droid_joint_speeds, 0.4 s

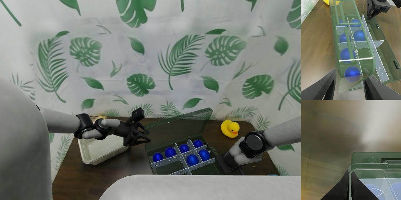R joints 57 149 31 -131 -57 -13 -19, 314 -252 45, 8 3 -100, -32 95 0, 2. L joints -59 49 -101 -85 52 -23 -33, 384 73 177, 3 -85 -53, -98 -13 16, 37. Torso joints 720. Base. Camera 62 60 708, 71 0 -71, 1 -100 0

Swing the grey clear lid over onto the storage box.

[0.00, 0.00, 0.00, 0.00, 0.00, 0.00, 0.00, 1.00, -0.08, 0.01, -0.17, -0.11, -0.72, -0.36, 0.49, 0.52, 0.000, 0.000, 0.000, 0.000]
